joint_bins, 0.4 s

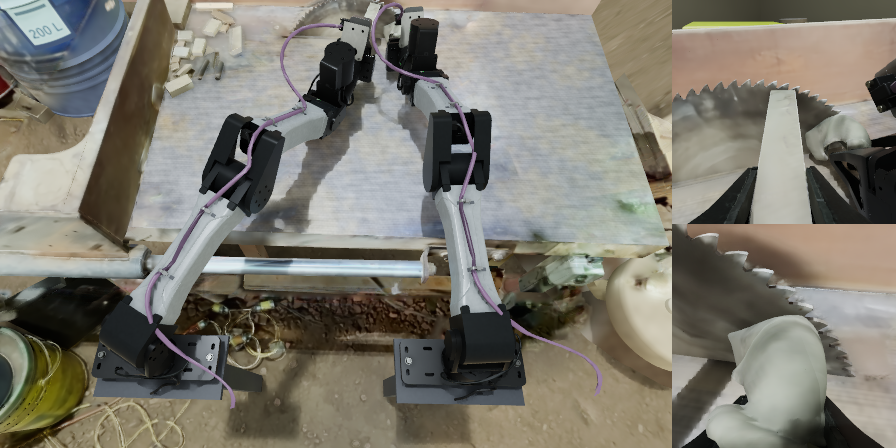R joints 4 175 147 7 -5 -2, 751 -189 28, 92 14 -36, 15 -99 0, 33. L joints -29 171 137 31 -12 0, 678 -88 97, 95 -29 -5, -29 -96 -2, 23. Camera -63 -41 726, 41 0 -91, 2 -100 0

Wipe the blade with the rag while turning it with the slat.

128 128 128 128 128 128 0 124 140 152 112 125 127 0
